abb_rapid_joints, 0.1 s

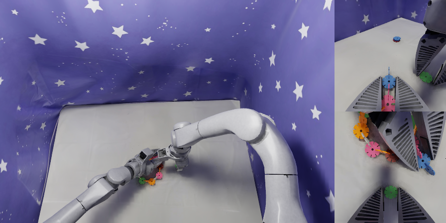R joints 54 -4 -136 -97 83 -42 14, 401 -15 15, -1 0 -100, 99 11 -1, 33. L joints 50 62 37 -122 -45 28 -1, 459 69 21, 52 -56 -64, -73 -68 0, 31. Camera 20 60 1281, 47 -3 -88, -5 -100 0
T_ROB_R: MoveAbsJ [54.3,-4.4,-136.2,-97.1,82.8,-42.4,14.5], vmax, fine, tool0;
T_ROB_R: g_MoveTo 33.5;
T_ROB_L: MoveAbsJ [50.2,62.3,36.7,-122.2,-45.4,28.2,-1.1], vmax, fine, tool0;
T_ROB_L: g_MoveTo 31.0;

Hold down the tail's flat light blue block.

T_ROB_R: MoveAbsJ [54.1,-4.0,-136.4,-96.5,82.6,-42.6,14.4], vmax, fine, tool0;
T_ROB_R: g_MoveTo 28.2;
T_ROB_L: g_MoveTo 28.0;
